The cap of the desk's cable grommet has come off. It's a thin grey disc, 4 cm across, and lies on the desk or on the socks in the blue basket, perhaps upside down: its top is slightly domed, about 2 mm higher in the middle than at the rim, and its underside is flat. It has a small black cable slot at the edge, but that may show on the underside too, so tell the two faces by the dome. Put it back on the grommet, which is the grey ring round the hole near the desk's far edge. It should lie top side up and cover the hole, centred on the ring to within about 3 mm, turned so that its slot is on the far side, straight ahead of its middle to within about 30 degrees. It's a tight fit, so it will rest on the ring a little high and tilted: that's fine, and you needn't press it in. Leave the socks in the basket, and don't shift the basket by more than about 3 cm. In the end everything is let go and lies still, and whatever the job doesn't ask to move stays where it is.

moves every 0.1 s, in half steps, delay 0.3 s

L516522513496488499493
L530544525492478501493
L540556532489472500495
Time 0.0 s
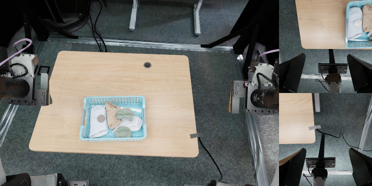C561 R589640310504588547600499494087 L412640318502589547600501494087

L542560538492464503500
L540560541497458503500
L542562540500456506500
L544562539503456508500
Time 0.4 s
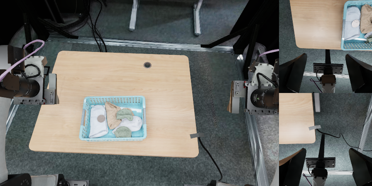C561 R589640310504588547600499494087 L417646320500591542600500501080

L546564539505454509500
L547564536507454508500
L530544530509464507500
L530544525512464509500
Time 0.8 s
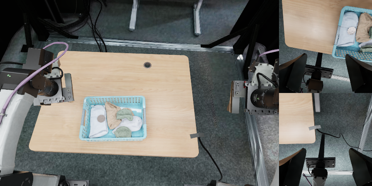C561 R589640310504588547600499494087 L425655324493592538599502514080

L535550521514464510500
L547562519514464510500
L534548517512470509500
L530548519516468509500
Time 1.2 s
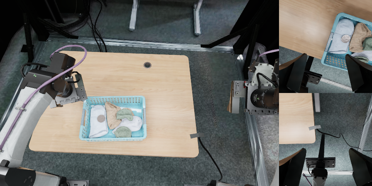C561 R589640310504588547600499494087 L433665328483591538595504531080

L533550516521466510500
L541560508521468510500
L533548509518472508500
L521542511520474508500
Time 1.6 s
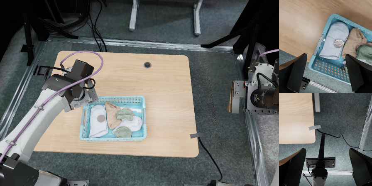C561 R589640310504588547600499494087 L440672329477589539591505541080

L512534510520478508500
L510536505517482506500
L510532505515484507500
L507526506513486506500
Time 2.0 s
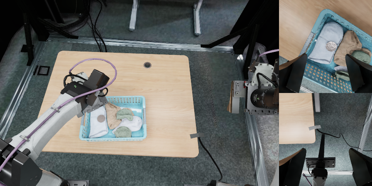C561 R589640310504588547600499494087 L447681329471586542586504551080

L504522505511488507500
L501520502509490507500
L500520500507492508500
L502520499507492508500
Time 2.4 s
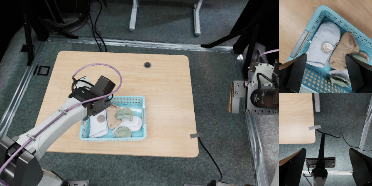C561 R589640310504588547600499494087 L451686329468583546582500557080

L500520500505492509500
L497516499505494509500
L493512498503494509500
L490508497503496509500
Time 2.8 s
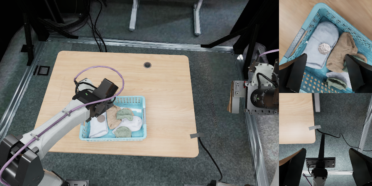C561 R589640310504588547600499494087 L452688329467582548581498559080

L490506497502496510500
L490506497502498510500
L490506497499498509500
L490506497499498509500
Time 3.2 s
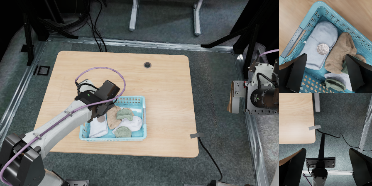C561 R589640310504588547600499494087 L453689329466581548580497560080

L490506497499498509500
L490506497501498508500
L490504497501498508500
L490504497501498508500
L490504495499498509500
L488504496499498509500
L488504496499498509500
L490504495499498509500
L490504495499498509500
L488504496499498509500
L488504496499498509500
L490504495499498509500
L490504495499498509500
L488504496499498509500
L488504496499498509500
L488504496499498509500
L490504495499498509500
L490504495501498508500
L490504495499498509500
L490506495499498509500
L492506495499498509500
L492504495498498507500
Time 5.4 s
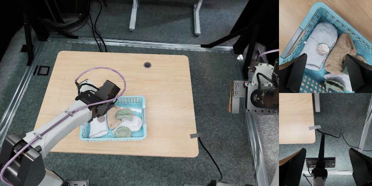C561 R589640310504588547600499494087 L453689329466580549579497561080

L492504495498500507500
L492504495498500507500
L492504495498500507500
L492510490497484503473
L493516488494470502473
L493520486494458500484
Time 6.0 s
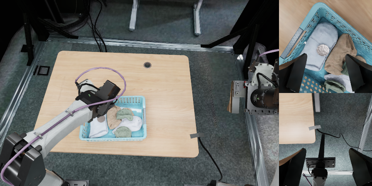C561 R589640310504588547600499494087 L453689330465580549579498561080

L492516484494452500500
L489516481496448501500
L486518480496446501500
L485524478495456504500
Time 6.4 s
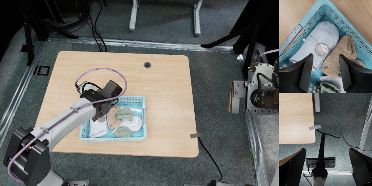C561 R589640310504588547600499494087 L453693330461582542571497571053

L485522478496468506500
L486518480496478506500
L487514481494484507500
L487516481492486507500
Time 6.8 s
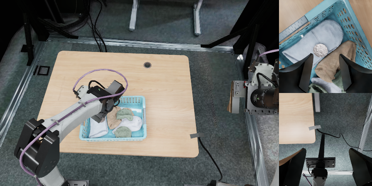C561 R589640310504588547600499494087 L453698329454583532552496585053

L486518480493488509500
L486518480493488509500
L485514478492490507500
L485510478491494510500
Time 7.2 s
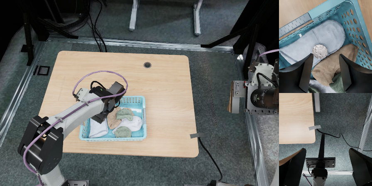C561 R589640310504588547600499494087 L453700329452583530546494589053

L485508478491498510500
L485506478488498509500
L485506478488500509500
L485506478489500510500
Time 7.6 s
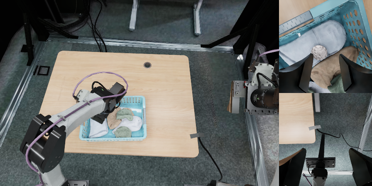C561 R589640310504588547600499494087 L453702329451583528541493591053

L485504478489500510500
L485504478488500509500
L485504478488500509500
L485504478488500509500
L485504478490500508500
L485504478490500508500
L485504478488500509500
L485504478488500509500
L485504478490500508500
L485504478490500508500
L485504478488500509500
L485504478488500509500
L485504478490500508500
L485504478490500508500
L485504478490500508500
L485504478488500509500
L485504478488500509500
L485504478490500508500
L486504480490500508500
L486504480490500508500
L486500480490500508500
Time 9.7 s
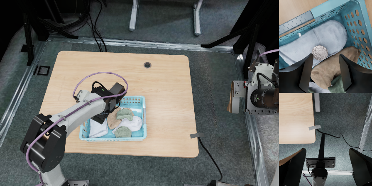C561 R589640310504588547600499494087 L453702329451582528541494591053

L486496480490500508500
L489496481490500508500
L489496481492500507500
L490496484492500507500
L490496484492500507500
L490496484494500507500
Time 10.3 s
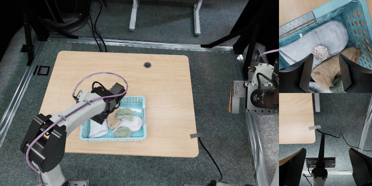C561 R589640310504588547600499494087 L452702328450582527541495591053

L491496486494500507500
L491496486494500507500
L491496486494500507500
L491496486494500507500
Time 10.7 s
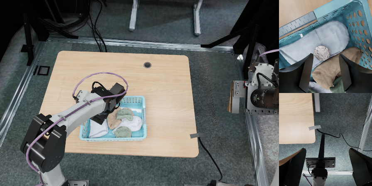C561 R589640310504588547600499494087 L452702328450582527541496591053

L491496486494500507500
L493496488494500507500
L495496493
L499496498
L501496502
L501496504
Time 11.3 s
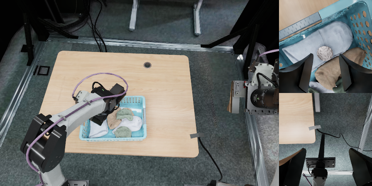C561 R589640310504588547600499494087 L451702326448582524541499591053

L502496506
L502496506
L502496506
L502496506
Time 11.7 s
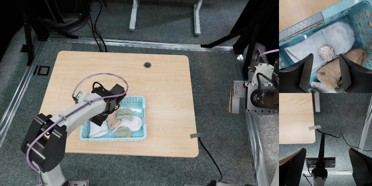C561 R589640310504588547600499494087 L451702326448582523541500591053

L502496506
L502496506
L501498504
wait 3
L498508501
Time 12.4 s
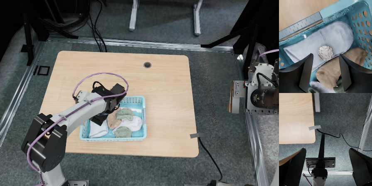C561 R589640310504588547600499494087 L451702326448582524541500591053

L497516499
L497524497
L497528497
L497530497
L498530501
L499530503
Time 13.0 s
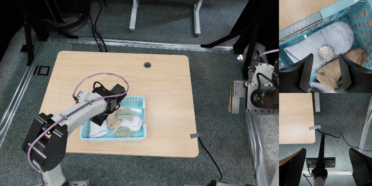C561 R589640310504588547600499494087 L451702326447582523541501591053

L499530503
L499526503
L501520504
L501516504
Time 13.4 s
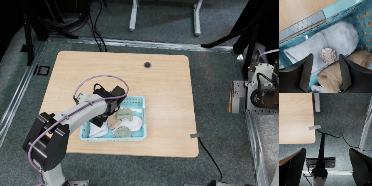C561 R589640310504588547600499494087 L450705325447582522541502591053

L499514504
L499514503
L499514503
L499514503
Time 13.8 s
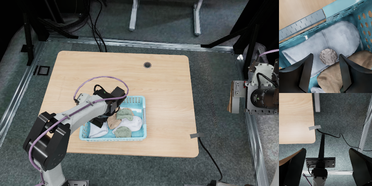C561 R589640310504588547600499494087 L450706325447582523541501591053

L498514501
L498514501
L498514501
L498514501
L499512503
L501510502
L501508504
L501508504
L501508502
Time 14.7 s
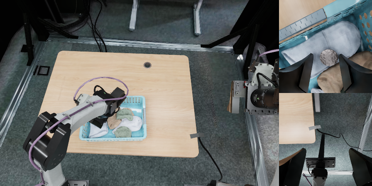C561 R589640310504588547600499494087 L450707325447582523541501591053

L501508502
L499506503
L501506502
L501506502
L499506503
L499506503
L499506503
L501506502
L501506502
L501506502
L498506501
L500512500
L500518500
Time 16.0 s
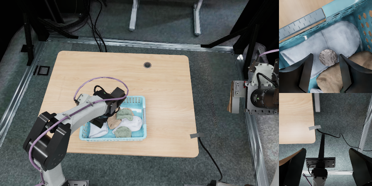C561 R589640310504588547600499494087 L450707325447582523541500591053

L502522499
L502520499
L502518499
L502518499
L502518499
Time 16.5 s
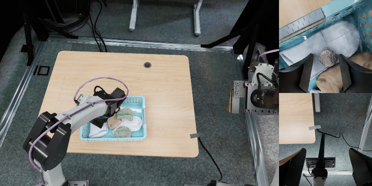C561 R589640310504588547600499494087 L450708325447581524541500591053

L502518499
L501518497
L501518497
L501516497
L501516497
L501514497
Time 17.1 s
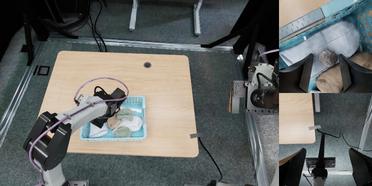C561 R589640310504588547600499494087 L450708325447581525541499591053

L503514497499498498475
L503514497499498496475
L499516492495500498485
L498514488493500498492
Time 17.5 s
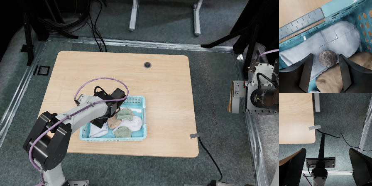C561 R589640310504588547600499494087 L450708326447581525541498591049

L500514487493500498492
L500514487493500498491
L498514488493500498490
L498514488493500498490
L498514488493500498490
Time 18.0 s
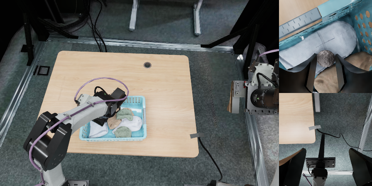C561 R589640310504588547600499494087 L451708327447581527541497591038

L500514487493500498490
L500514487493500498490
L498514488493500498490
L500514487493500498490
L500514487493500498490
R488508515499502509483 L505484496497502497490
R479516531498506518483 L511456502500504494490
R470524545497508527489 L516428509504506492490
R460526553498510530500 L525402516509508488490
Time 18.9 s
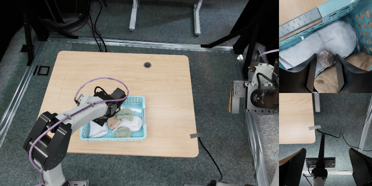C561 R589640310504588547600499494087 L451708327447581527541497591038

R454522555501510532500 L533384520514512486490
R452518554502510533500 L535374519515514484490
R452520554500512534500 L543376518519516482490
R450522556499512537500 L548382521522518479490
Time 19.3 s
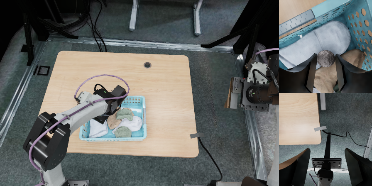C561 R587644314498590544599507491070 L452705328448581528541496591038

R451518552498512535500 L547394517522518479490
R447518553496512536500 L558400524525520476490
R443520555495514538500 L570402534530522472490
R449514548497512533500 L570412534530520472490
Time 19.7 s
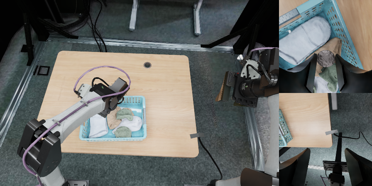C561 R581648322486590542596522484070 L459691333456581539546483587038

R448512549496512536500 L581414541535520468490
R445512548494514536500 L591414546538522465490
R449512542495510532500 L584416544536520465490
R448512544493512534500 L591414546539520462490
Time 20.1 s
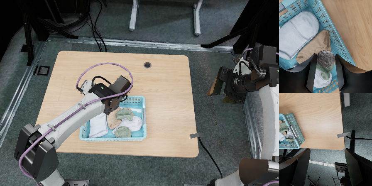C561 R575653328476589539591535477070 L465685335464580548552474582038

R446512543492512535500 L597414545541522460490
R450510539493510532500 L588418538538520463490
R446514539489510534500 L593422534538522463490
R444512540488512536500 L600422534539524460490
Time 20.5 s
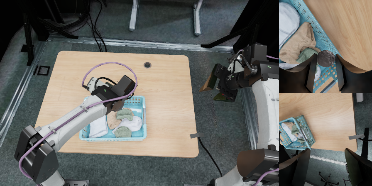C561 R569657333466587536584545469070 L475682340475576560555460574038

R451508535490510531500 L588424530536522464490
R447510536487512535500 L596418529539522460490
R443512536486512537500 L604414528542524459490
R452508530488510532500 L589416523538520463490
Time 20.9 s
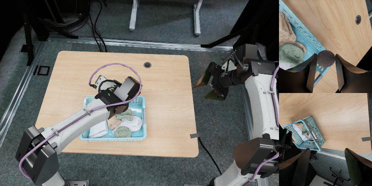C561 R564661338458584533576553462070 L485680344486571569555447565038

R447512530483510534500 L597412520539522460490
R443516529480512537500 L603408520542524457490
R451512524483510530500 L585418516536522464490
R447512524480510533500 L588418508538524463490
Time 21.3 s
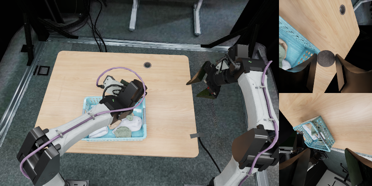C561 R558664343448580530565560453070 L497677347501561579553433552038

R442514523477510536500 L594418506541524460490
R453512517481508530500 L579426505536520465490
R450516516477508532500 L582428498538522463490
R449512512477508532500 L578428497538522463490
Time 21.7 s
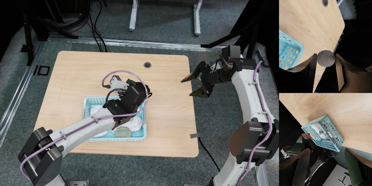C561 R552667346441576527555563445070 L506673348513550586548421539038

R452516509477508530500 L573432495536520464490
R453518505476506528500 L564442494533520467490
R457514499478504523500 L553448493530516470490
R463510497482504521500 L542452493526514473490
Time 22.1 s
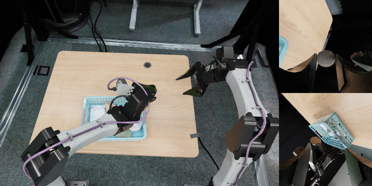C561 R546670349433571524545564437070 L515672347524538589541413526038

R466508495483502519500 L538452494523514475490
R470510494483502519500 L536450493521514475490
R471506496485502518500 L534450494522514477490
R470510494485502516500 L533454492520514478490
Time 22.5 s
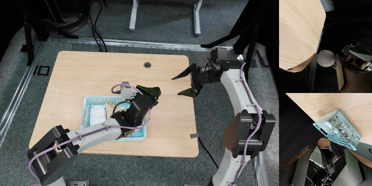C561 R542671350430568521539562433070 L519673346529530591537409519038

R470510494485500516500 L535458490520514480490
R475508494488500513500 L531454491518512480490
R481508494490500512500 L529448492517512483490
R485508495489500510500 L526444495515510484490
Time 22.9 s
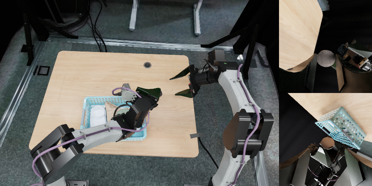C561 R539672350427565520535561429070 L521675345531525592533407514038

R487506494491498510500 L522444496513510484490
R487504494491498510500 L522448496514510486490
R487504494493498509500 L522450496512510487490
R487504494493498509500 L522450496512510487490
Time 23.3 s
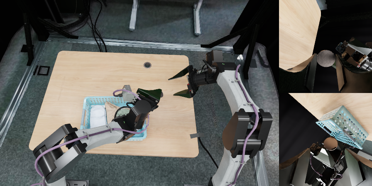C561 R538673350426565520534561428070 L522675345533523592531406512038

R487504494493498509500 L519452495512510487490
R487504494491498510500 L519452495512510487490
R487504494491498510500 L521452494512510487490
R489506493492498507500 L521452494512510487490
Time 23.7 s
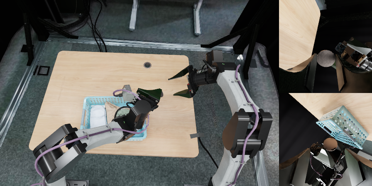C561 R538673350426564520534561428070 L522675345533522592531406512038

R489504493494498507500 L522452496512510487490
R491502493494498507500 L521452494512510487490
R491502493494498507500 L521452494512510487490
R492504495494498507500 L519452495512510487490
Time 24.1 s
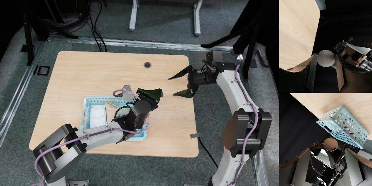C561 R538673350425564519533560427070 L522675345533522592531405512038

R492504495494498507500 L519452495510510488490
R492504495494498507500 L519454495511510490490
R492504495494498507500 L521452494511510490490
R492504495494498507500 L521454494511510490490
R493504494493498505500 L521452494510510488490
R494502496 L519452495510510488490
R496500495 L521452494510510488490
R499498496 L521452494510510488490
R499496498 L521452494510510488490
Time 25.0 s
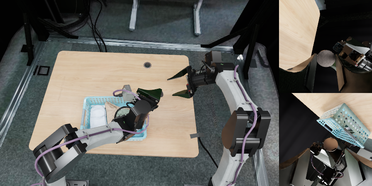C561 R537673350424562518532560427070 L522675345533522592530405511038

R499496498 L521454494511510490490
R499496498 L519452495510510488490
R499496498 L518454498511508490490
R499496498 L518454498511508490490
R501496497 L518454498511508490490
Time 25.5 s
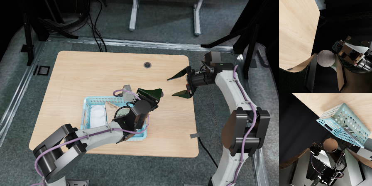C561 R537674350423562517532560427070 L522675345533522592530405511038

R498498501498502501500 L518450502518516498490
R496498506 L520446508526522507490
R493498509497504503500 L519444512535528513490
R492500514497504503500 L518442515538530518490
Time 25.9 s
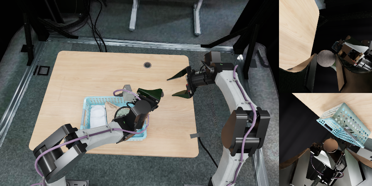C561 R537673350423562517532560427070 L522675345534521592531405510038

R493498515499506503500 L512444521543528518490
R492496518499506504500 L509446520544528522490
R493492522501506504500 L511448517546528521490
R493494522503504503500 L510446516548528521490
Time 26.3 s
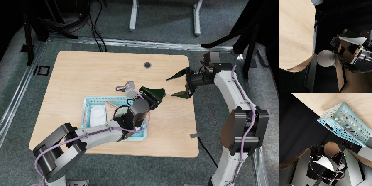C561 R536674350423562516531558424070 L525673344542517589539408499038

R494496524503504503500 L508448516550526520490
R492494524503504503500 L504450516552526519490
R494490524506504504500 L504458511546522515490
R495490521506504504500 L503464508540518511490
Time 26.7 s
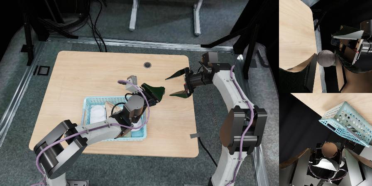C561 R535675351422561515527555421070 L525671347551510586552417479038

R496490518507504502500 L502472506535516508490
R496490518507502502500 L502476506534514505490
R495492517507502502500 L498474507530512502490
R497492516507502502500 L499468504525510499490
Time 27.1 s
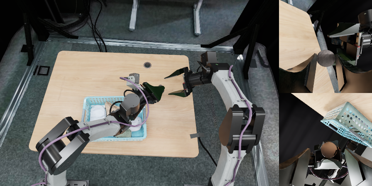C561 R534675352422560516525554420070 L525671349557503582558428462038

R498492513506502500500 L499460503521508494490
R500492513506500500500 L501454502519506493490
R500492511506500500500 L501458504516504492490
R500494511506500500500 L499460504514504493490
